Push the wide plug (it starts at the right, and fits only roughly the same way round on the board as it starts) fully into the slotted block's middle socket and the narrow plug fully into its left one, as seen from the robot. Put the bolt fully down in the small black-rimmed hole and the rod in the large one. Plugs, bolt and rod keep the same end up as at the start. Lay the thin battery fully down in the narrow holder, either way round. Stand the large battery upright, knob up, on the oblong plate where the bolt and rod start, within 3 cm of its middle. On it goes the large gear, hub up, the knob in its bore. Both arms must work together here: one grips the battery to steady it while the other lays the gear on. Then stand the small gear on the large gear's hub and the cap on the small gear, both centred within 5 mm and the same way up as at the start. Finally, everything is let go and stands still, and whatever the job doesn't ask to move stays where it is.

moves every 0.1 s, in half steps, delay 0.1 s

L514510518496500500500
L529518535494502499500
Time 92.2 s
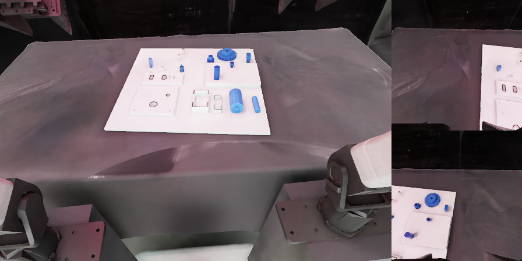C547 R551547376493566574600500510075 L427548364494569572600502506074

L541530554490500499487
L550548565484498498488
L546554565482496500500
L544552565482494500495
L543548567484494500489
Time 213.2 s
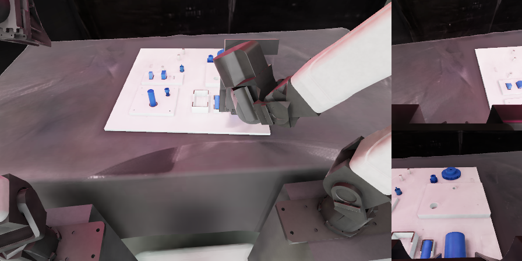C547 R523592360504541591600500496047 L417556368514559580599499483026

R492518495494494499500
R492514495494494499500
R492514495494494499500
R492514495494494499500
R492514495494494499500
R492514495496496500500
R492512495496496500500
R494514495494496499500
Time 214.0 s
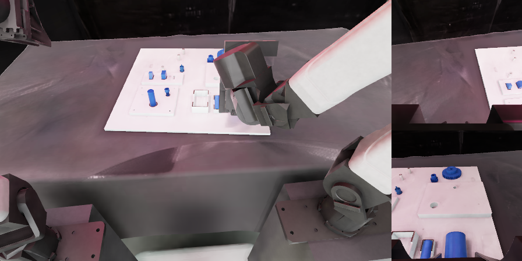C547 R523593361503541591600500496047 L417556368514559580599499483026

R494514495494496499500
R494514495494496499500
R494514495494496499500
R494514495494496499500
R493514493494494499500
R491512493494494499500
R491510491496494500500
R491510491496494498500
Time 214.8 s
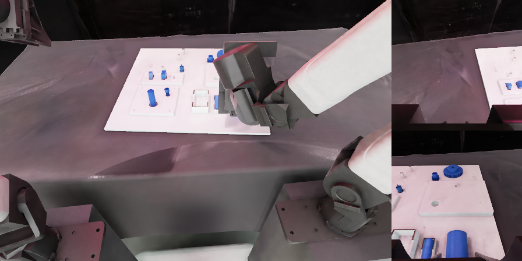C547 R522594360502542591600500498047 L417556368514559580599499483026

R491508491496494498500
R493508493
R493508493
R493508493
R497508494
R498508496496498498500
R500508496
R498508496
R496508496
R496508496
R496508496
R496506496
R496506496
R496506496
R496506496
R496506496
R498506496
R498504496
R500504498
R500504498
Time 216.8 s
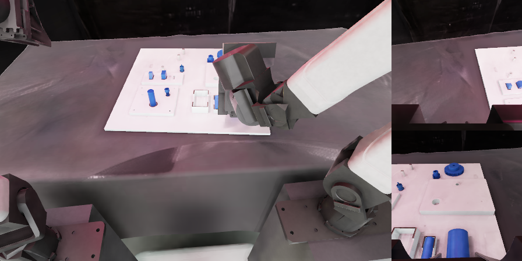C547 R522595360501543590600500498047 L417556368514559580599499483026

R500504498
R500502496
hold
hold
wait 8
R498498502
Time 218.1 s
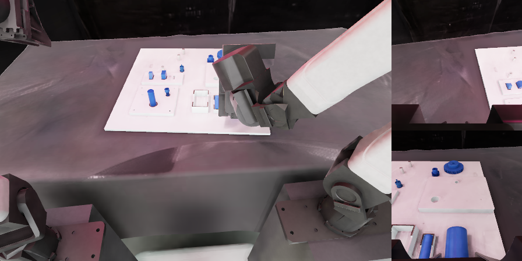C547 R523595360502544590600499498047 L417556368514559580599499483026

R496496502
R498496502502500502460
R498496502502500502460
R498496502502500502468
R498496502502500502472
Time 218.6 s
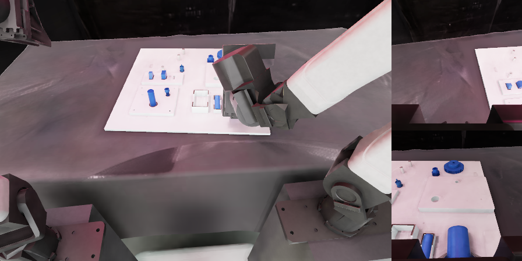C547 R522595359502544590600499499029 L417556368514559580599499483026

R498496502502500502472
R498496502502500502472
R498496502
R498496502
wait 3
R500470500
R500442500
R503412508498498496490
R502398518495494491490
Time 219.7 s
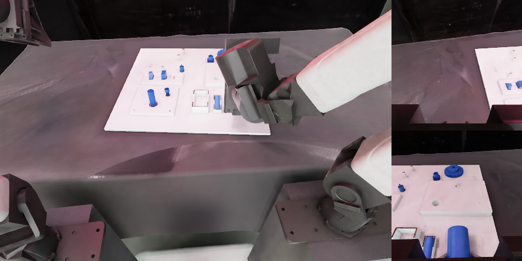C547 R522590359500543591600501499029 L417556368514559580599499483026

R504430519486484478490
R513472511478476464490
R516510504469468453490
R512518501467464450490
R507514509469460451490
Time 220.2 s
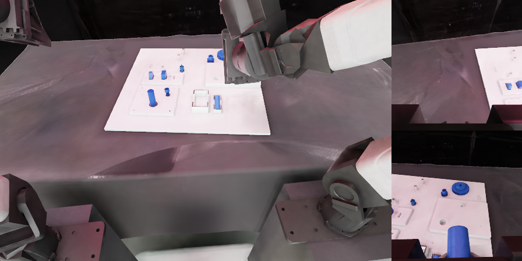C547 R522576364495549587599490512029 L417556368514559580599499483026

R503510512473460453490
R505510515472460455490
R504510517472460455490
R504510519472460455490
R504510519472458455490
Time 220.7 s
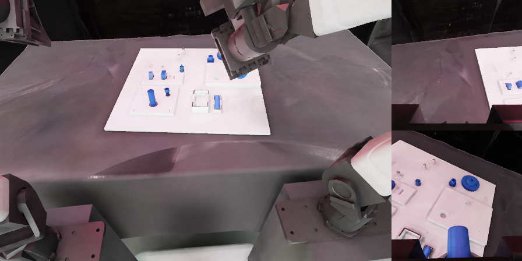C547 R522576367489563577588470536029 L417556368514559580599499483026

R506510519472458455490
R508510519472460455490
R510510519474460457490
R510510517474460457490
R512510517472460457490
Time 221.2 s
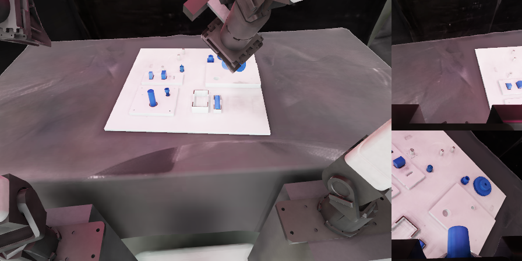C547 R522576371488574567570459558029 L417556368514559580599499483026

R512510519472460455490
R512510519472460455490
R514510518472462455490
R516512518472462455490
R518510518472462455490
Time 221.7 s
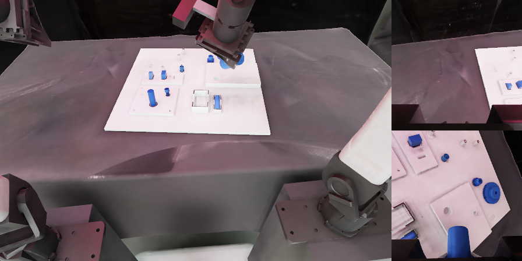C547 R522576376492584554544454577029 L417556368514559580599499483026

R520510518472462455490
R520510518472462455490
R520510518472462455490
R522510518472462455490
R522508518472462455490
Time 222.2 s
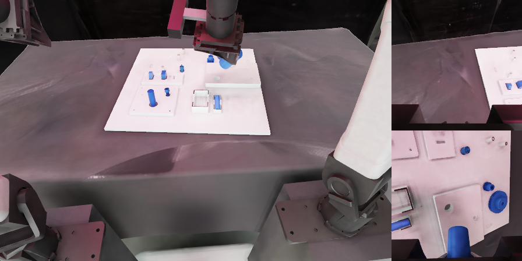C547 R522576380501591542514459590029 L417556368514559580599499483026

R524506521473464453490
R526504523475464451490
R526504523475464451490
R526506521475462449490
R526506521475462449490
